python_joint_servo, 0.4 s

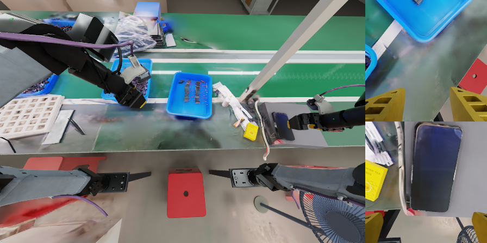R joints -48 86 71 -66 -9 -44, 209 -549 145, 21 -1 -98, -6 -100 0, 93. L joints -26 94 96 -72 16 22, 301 148 236, 17 -40 -90, -79 -60 11, 45. Camera 52 -2 560, 41 -3 -91, -3 -100 2
right.servo_j([-0.842, 1.500, 1.235, -1.158, -0.150, -0.774])
right.gripper.move(0.093)
left.servo_j([-0.461, 1.635, 1.668, -1.254, 0.285, 0.381])
left.gripper.move(0.045)

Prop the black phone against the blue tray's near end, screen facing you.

right.servo_j([-0.846, 1.515, 1.120, -1.020, -0.141, -0.702])
left.servo_j([-0.461, 1.635, 1.668, -1.253, 0.288, 0.383])
